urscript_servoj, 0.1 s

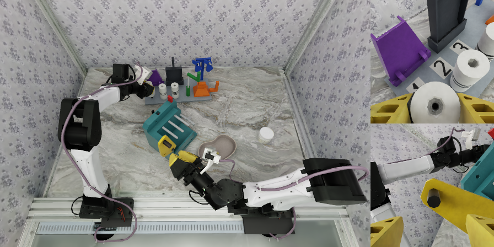R joints 91 74 21 62 48 46, 121 24 253, 73 67 10, 47 -39 -80, 57. L joints -7 118 82 -6 26 24, 534 177 109, 61 -50 -61, -65 -76 -3, 36. Camera -112 -3 855, 50 1 -86, 0 -100 -1
servoj([1.5882, 1.2920, 0.3654, 1.0839, 0.8353, 0.8085]) # right
rq_move(99) # right
servoj([-0.1271, 2.0671, 1.4252, -0.0963, 0.4551, 0.4186]) # left
rq_move(157) # left

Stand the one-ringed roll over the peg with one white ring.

rq_move(103) # right
servoj([-0.1279, 2.1160, 1.4413, -0.1032, 0.4453, 0.4145]) # left
rq_move(255) # left
